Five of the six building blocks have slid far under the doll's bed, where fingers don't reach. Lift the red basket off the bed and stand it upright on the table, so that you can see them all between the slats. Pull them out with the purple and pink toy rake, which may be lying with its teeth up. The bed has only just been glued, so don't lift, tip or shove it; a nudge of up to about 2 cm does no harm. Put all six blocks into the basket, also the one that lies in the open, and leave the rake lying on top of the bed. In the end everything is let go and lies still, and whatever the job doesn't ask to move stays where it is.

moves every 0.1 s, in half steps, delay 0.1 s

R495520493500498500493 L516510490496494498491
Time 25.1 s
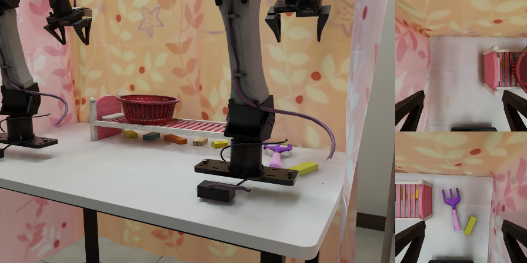C512 R563495487518589542592499462090 L401496559517590540591501459090

R491540487497498501493 L532520481493490496491
R484558478497496501487 L549530471487484495485
R483560476500494500491 L555530467488478494489
R485560477504492497487 L554528465488470492485
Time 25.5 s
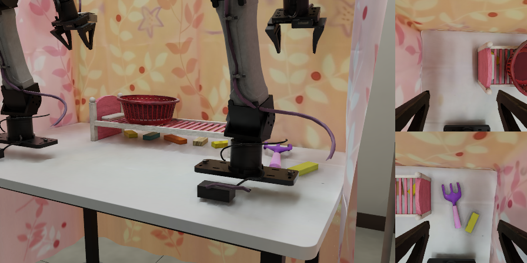C512 R561505483516591538593500462076 L408501555517593533592497461072

R486560479504492497491 L553532466488466492490
R484560483504490497488 L553530466488464492487
R483562485505490498492 L552528468488464492491
R483564485504490500490 L554530469488464492489
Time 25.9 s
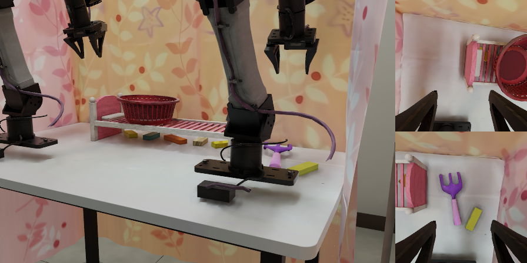C512 R558518478515592537594499465060 L418508548516595527596492472055

R483564485504490500494 L554534469486464493493
R485562486504488500493 L556538470485464495493
R483564485503488499495 L557542471484464496500
R483564485503490499495 L557542471484464496500
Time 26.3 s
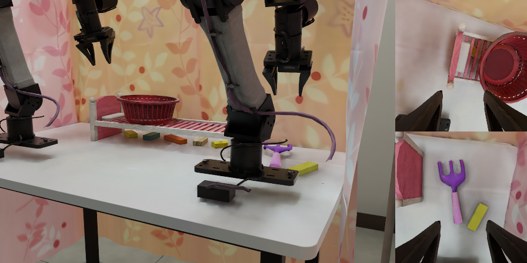C512 R555530474512593536595500468051 L428513542516596521598487485046

R481564484503490499500 L557542468485466495500
R483564485504490500500 L553544471485466495500
R483564485504490500500 L553548471485468495500
R484566487504490500500 L546558476487472495500
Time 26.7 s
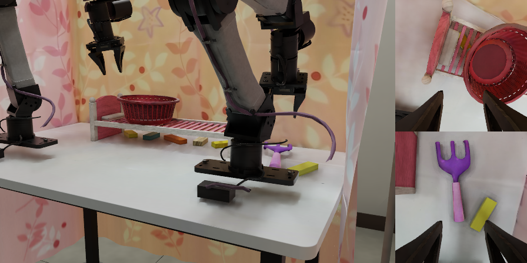C512 R551543469511593534596500471049 L437520537515597516599485499046

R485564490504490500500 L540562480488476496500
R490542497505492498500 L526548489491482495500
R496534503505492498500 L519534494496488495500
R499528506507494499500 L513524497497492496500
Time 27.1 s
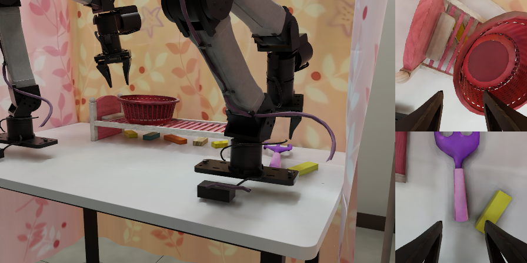C512 R549552466509594534596500473049 L441528535515598513598484508046

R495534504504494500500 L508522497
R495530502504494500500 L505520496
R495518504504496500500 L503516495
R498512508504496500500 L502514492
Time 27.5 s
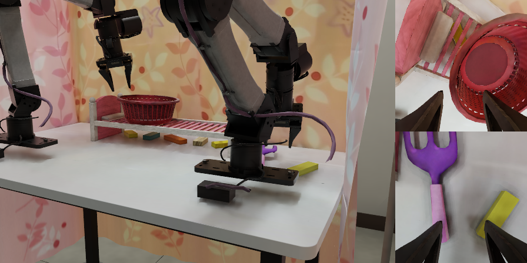C512 R549557466510593535597499474049 L442531535516598514598482510045

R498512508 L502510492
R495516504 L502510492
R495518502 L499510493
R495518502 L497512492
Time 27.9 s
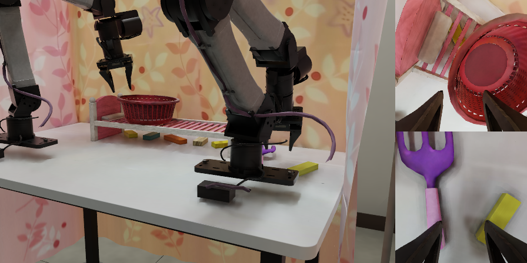C512 R549560466511593536597499475049 L443531535517597515598481510045

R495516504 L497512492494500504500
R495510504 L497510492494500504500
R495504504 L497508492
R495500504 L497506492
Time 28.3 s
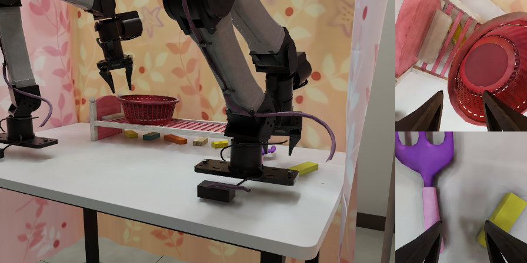C512 R550561466511593536597499475049 L443532535517598514598482510045

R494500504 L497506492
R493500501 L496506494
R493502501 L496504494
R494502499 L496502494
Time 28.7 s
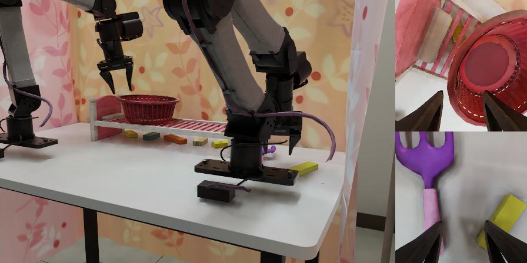C512 R549561467510592537597499475049 L443532535516598513598482510045

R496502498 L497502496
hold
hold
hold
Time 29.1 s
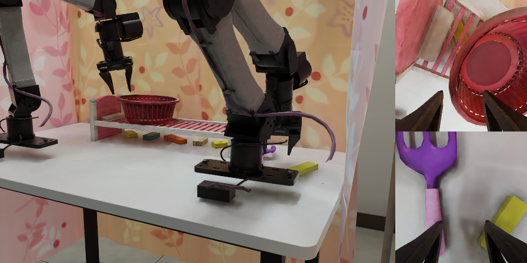C512 R549561467509592538597500476049 L442532534516598512598483511045

hold
R485502490492500503500 L500512500
R470502480487498504500 L500526500
R455502470479498505500 L500538500
R447500459475502505500 L504540502
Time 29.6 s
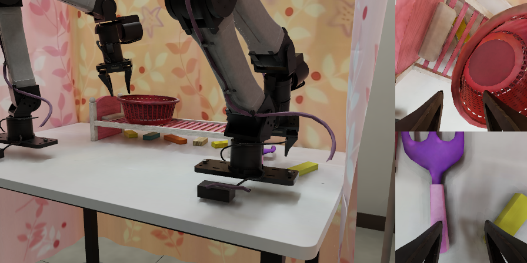C512 R544562465505594533598501481049 L441537533514599510598485511045

R450502457473506504500 L508542506505500496500
R456504455471510503500 L511542510505500494500
R475512465477512502500 L512528511505500494500
R490520475482512500500 L514512512505500494500
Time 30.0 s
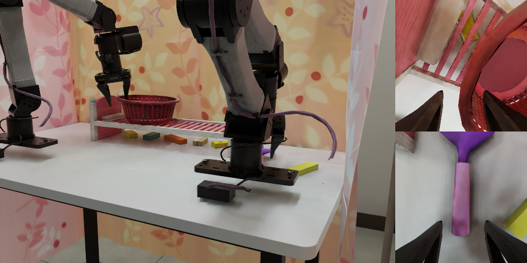C512 R536563461502597524599502484049 L440543532513599510598486511045

R504526484490512497500 L514500512505500494500
R505532489495510497500 L511498510505500496500
R508528497498506495500 L506498505504500497460
R511522505501506494500 L504498505504500497460
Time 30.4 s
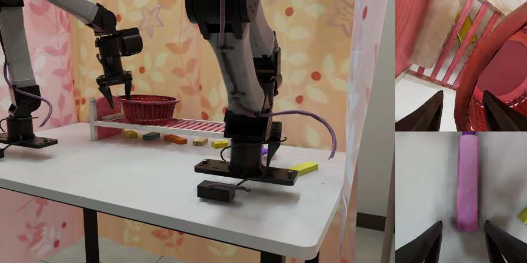C512 R535568458501598518598503480049 L442543534515598512598484511025

R512518508504504493500 L503500504501500498476
R511518510504504493500
R511510510504504493500 L496502500
R510506507503504495500 L496502500
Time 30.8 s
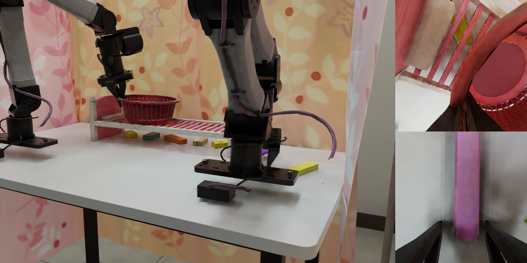C512 R535570458501598518598502479049 L443543534517598512598482511004

R510506507503504495460 L495480497
R510506507503502495460 L494458495499502502497
R506504505502502496472 L489448474499512502497
R505504503501502498474 L490442454503524499497
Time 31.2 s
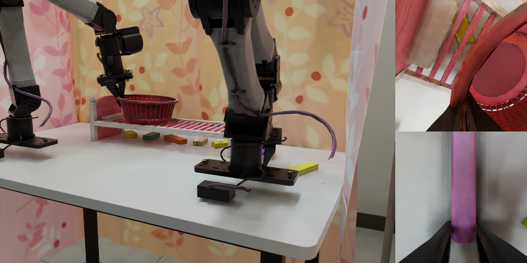C512 R536570459503598519598501479028 L441541533514598510598485510004

R504478502501502498474 L488454431504536497497
R504452502501502498474 L484464418503542495497
R504424505 L479482422501538498497
R504404505 L477494430500534500497
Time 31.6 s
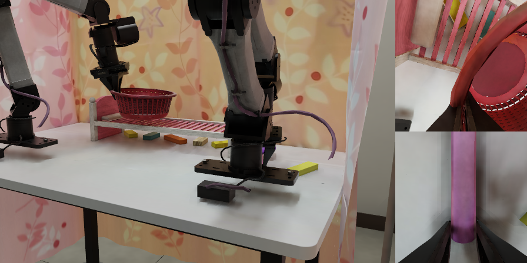C512 R536566458503598519598501479028 L440536522517598509598483491004

R502398501 L484494438498532499497
R498426490 L491492457499524497497
R491430487493502501490 L493492456500522496497
R485426486493502501490 L493496452500524496497
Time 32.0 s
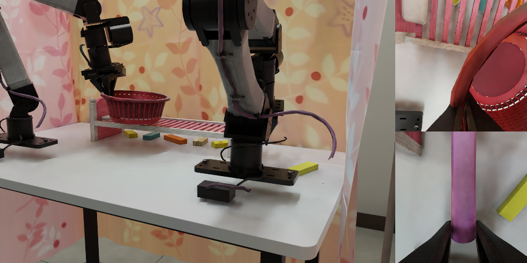C512 R537553460504598521598501479028 L438537514517598506596485478004

R485408495 L492498442500528496497
R468414506496506498490 L491500430500534496497
R450428506494510499490 L491504421500536496497
R445456503489512499490 L492508415500540496497
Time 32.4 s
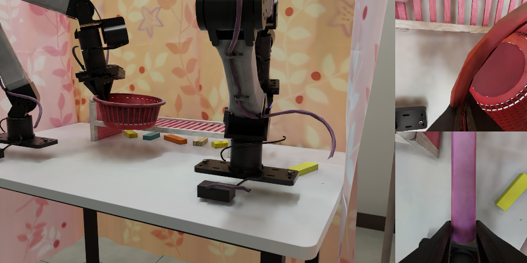C512 R530541462501598521599502485028 L436539503518598503591485461004

R456470502492520498490 L494510416498538495497
R455478504494524495490 L497512418498534495497
R444478509498524495490 L501512420499532493497
R432478510500524496490 L505514420497532492497
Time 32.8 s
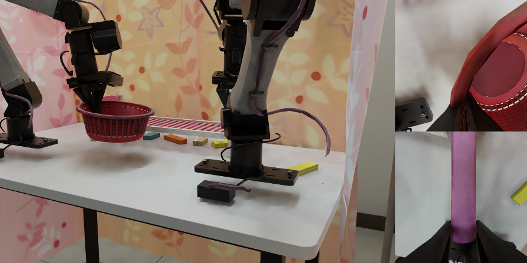C512 R519539462500599513599502486028 L434543488516599498579486440004

R430480509500526496490 L507514420498530490497
R429482507503528495490 L511516422498530490497
R428484504503528495490 L512518419497530492497
R442486504506526496490 L511522420499530493497
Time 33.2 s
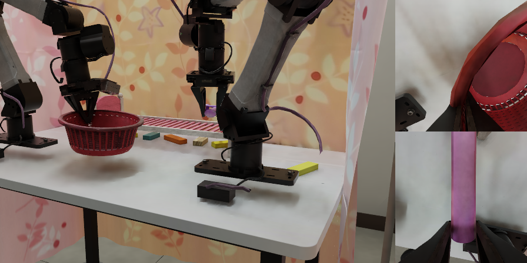C512 R505539460502600506599499484028 L433547474516599494564485425004

R457484509510524498490 L512520423499528493497
R477484515512522499490 L514512446499518493497
R485484517512516499490 L516510456498514490497
R491484518512512499490 L516508461498512490497
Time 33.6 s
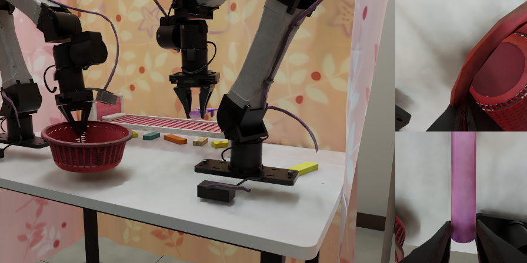C512 R500539459503600505597499476028 L432551464515599491552485416004

R492484516511508497490 L514510460499512493497
R492484516511506497490 L511510465498510495497
R494484517511506497490 L513506475498506495497
R498484517511504497490 L514504480497504492497
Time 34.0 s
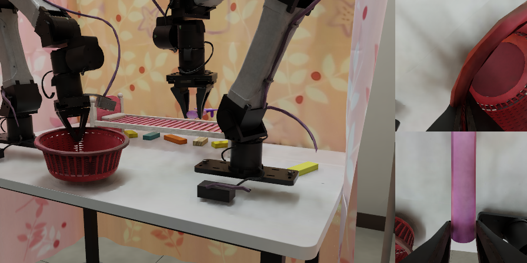C512 R499539458503600505597498475028 L433553459514599490546485412004

R500484518513504497490 L512508486499502493497
R500484518513504497490 L510512489498502495497
R500484518511504497490 L509512491
R499486515510502498490 L510512489498502495497
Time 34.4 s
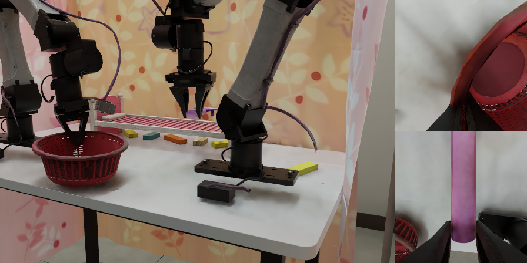C512 R498538459503600507596499474028 L433556458515598490544484412004

R502492510505502498490 L510506489
R503498504 L509502491
L510498494
L509498496
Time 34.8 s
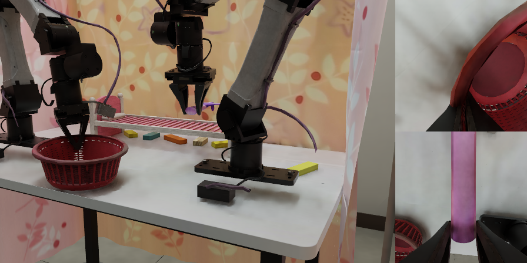C512 R498537461504599510596499473028 L433557457515598489544483412004

L506498496
L506496496
L505496498
L505498498
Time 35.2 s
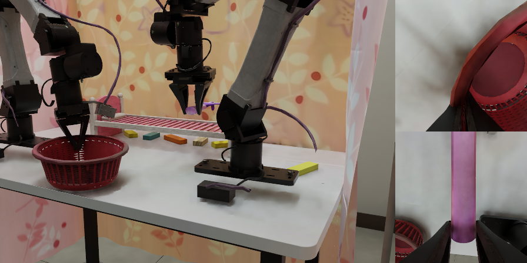C512 R498537461504599510596499473028 L433557457516598489543483411004

L504498500
L503498499
hold
hold
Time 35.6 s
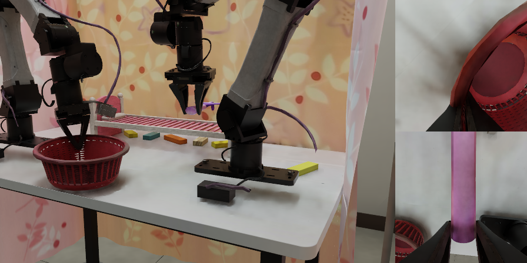C512 R498537461504599510596499473028 L434557456517598489543483411004

hold
L501498498500500500531
L501498498500500500531
L500498500500500500522
hold
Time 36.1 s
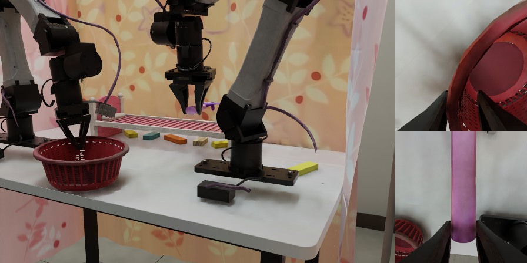C512 R498537461504599510596499473028 L434557456517598489543483411033

hold
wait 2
L501472503
L500448504
L499428524501502498500
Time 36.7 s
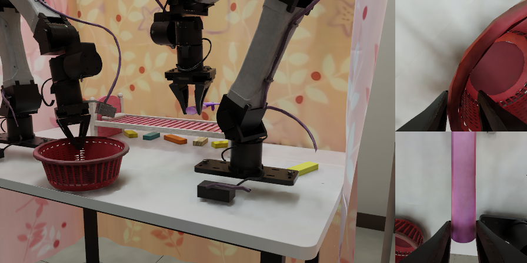C512 R498537461504599510596499473028 L434555456516598489543483411033

L494422546503504499500
L487448547505504503500
R477500502500498500490 L480470562509510505500
R455502504500496500490 L477484571508514506500
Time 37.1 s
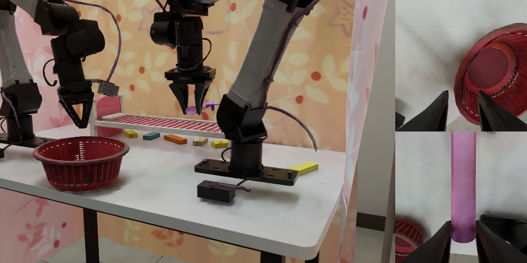C512 R498537461504599509596498473028 L435545462519598490543482411033

R429502507499494502490 L480486588507514504506
R417502509498494504490 L479488590507516504506
R408502514499496506490 L472496585506522505506
R403502513501498507490 L467500582505524507500
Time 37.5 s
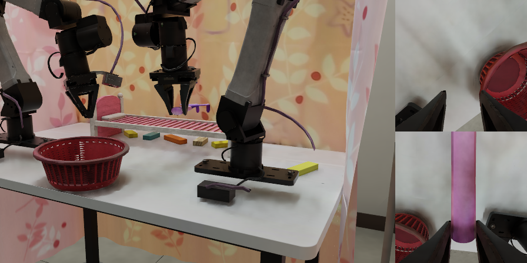C512 R486537461506600506598496479028 L435541477521598494543485411040

R404504512501498507490 L464500580505526507500
R405504510501498507490 L462498575504528505500
R407506511499496506490 L457498570504528505500
R407508511500496504490 L452498568503528504500
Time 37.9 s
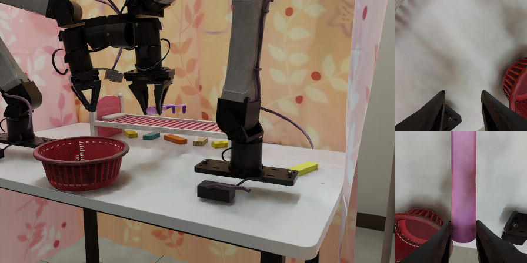C512 R472538463504600506599497483028 L431539493520598498540490409041

R408510509498496504490 L448496563502530505500
R409512507498496504490 L445496559500530504500
R410514505498496504490 L443496554501532503505
R411518506498494504490 L444492552500532500505
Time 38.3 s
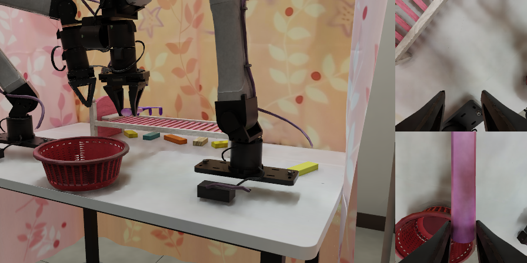C512 R457539464503600504599497487028 L423539506517598500537494407043

R412522505498494504490 L446488549501532498500
R414528506496494503490 L447486547502532496500
R419536506496494503490 L450482546501534494500
R421546505496494503490 L451480547502534492500
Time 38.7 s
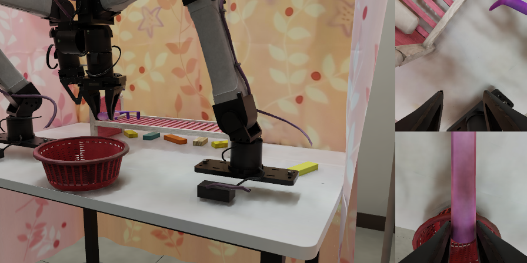C512 R443543466502600503600498491028 L413538517516599502532497405046

R432558510497494501490 L452480545502534492500
R440564516497494501490 L452482545501534494500
R460558520 L450482544502532492500
R478548520 L454484542502532492500
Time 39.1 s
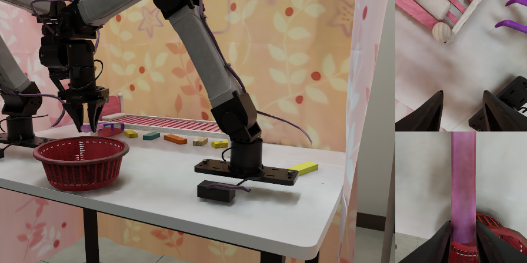C512 R434552468503600501600497493028 L402535527515599503526499404046

R490528515 L474488525503528490500
R495522515 L481488520503528490500
R498522513 L482488518501522489500
R502524510 L480486521501518489500
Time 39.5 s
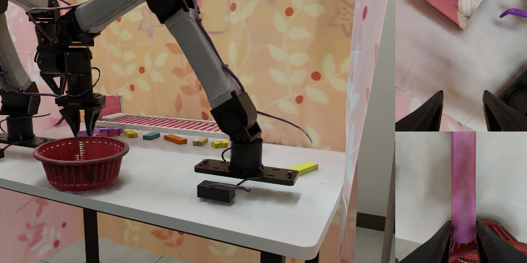C512 R432553470501600502600499494028 L395534532515599503518501402046

R504526506 L486488520501516489500
R503524504 L494490512501514489500
R504522502 L497490510499512488500
R506522501 L500492509499510488500
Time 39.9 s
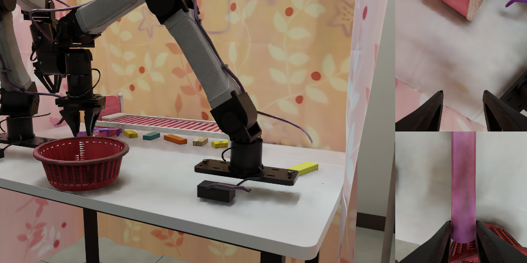C512 R432554470500600502600500494028 L391533535515599504514502401046

R506522501 L501492507499508488500
R506522501 L502492505499508488500
R506520501 L501490507499506488500
R506514501 L504492506499506488500
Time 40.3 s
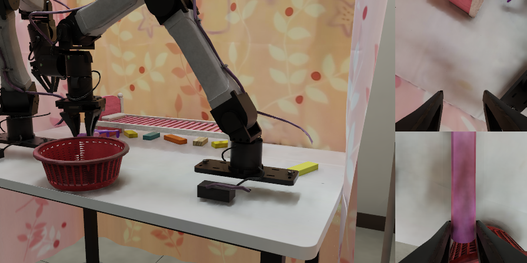C512 R432556471501600501600499494028 L388533537515599504512502401046

R503506499 L508494502499506488500
L513494497499504488500
L514494498499504488500
L514494498499502488500
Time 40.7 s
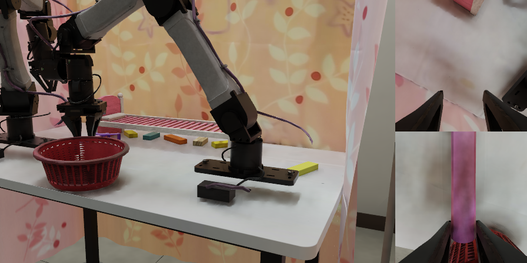C512 R433557471502600501600498495028 L387533538515599504511502401046

L514494498499502488500
L513494497498502490500
L511496497497500492500
L506498496
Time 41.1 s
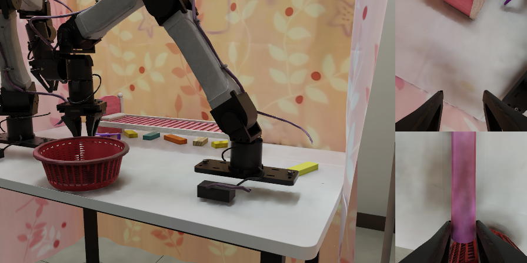C512 R433557471502600501600498495028 L389532538519598503510502401046

hold
hold
hold
hold
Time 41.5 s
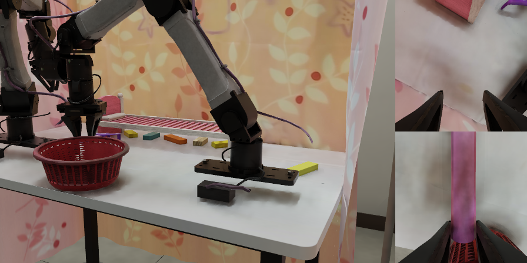C512 R433558471502600501600498495028 L389532537521598503510501401046

hold
R504502522504500502490
R507508544508500502490
R514512561511502501490
R515514571512504499490
R515518571516504499490
R514522570520504497490
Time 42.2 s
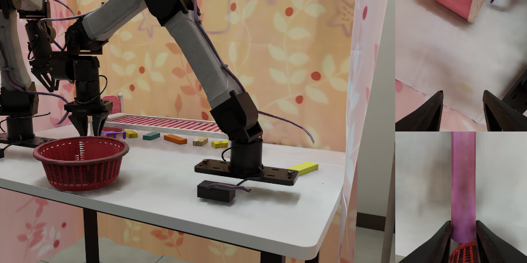C512 R435558480500600504600500491028 L389532537521598503510501401046

R509528565526506498490
R507532562531508496490
R508534558531508496490
R509532561531508496490
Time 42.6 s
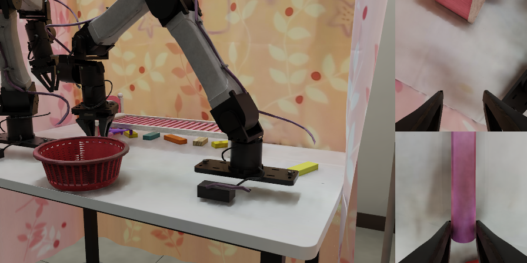C512 R437562486502599515599500490028 L389532537521598503510501401046

R509514574524506497490
R511498589516504499490
R517496594507504499490
R517496594504504500490
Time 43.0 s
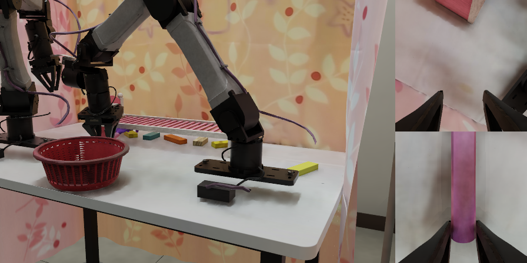C512 R440564496503598520599500486028 L389532537521598503510501401046

R519500586502504496490
R520502580500504496490
R519504573
R520502566499502497490
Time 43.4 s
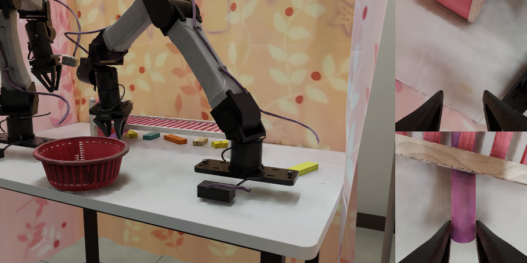C512 R443563510503598521598501481028 L389532537521598503510501401046

R514502539487500498490
R506500514478500500490
R501496507479500502490
R499498502481498502490
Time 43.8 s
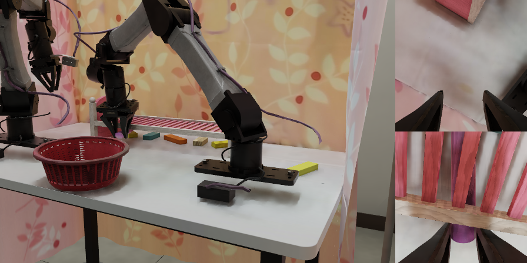C512 R445563516503599515598501480028 L389532537521598503510501401046

R485496472489496503490
R468494448497496505490
R470494449
R463482436504496506490
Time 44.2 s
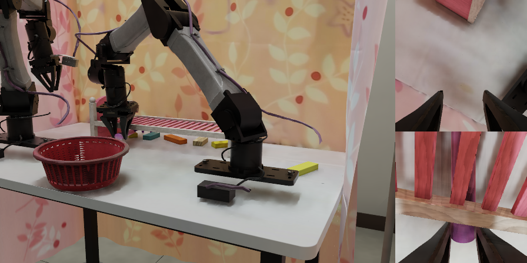C512 R444566510504599509598497482028 L389532537521598503510501401046

R461470435506496510490
R468470427504496509490
R464470425503498511490
R465470428503498511490
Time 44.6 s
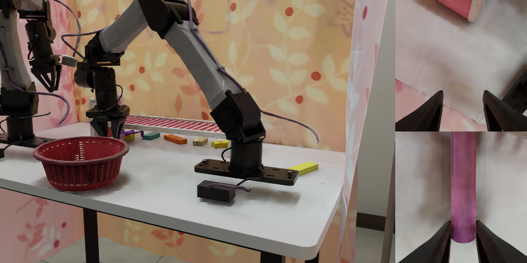C512 R440565497503600508599498487028 L389532537521598503510501401046

R467470429502498510490
R473470430498498508490
R479468431495498506490
R482468435493500505490
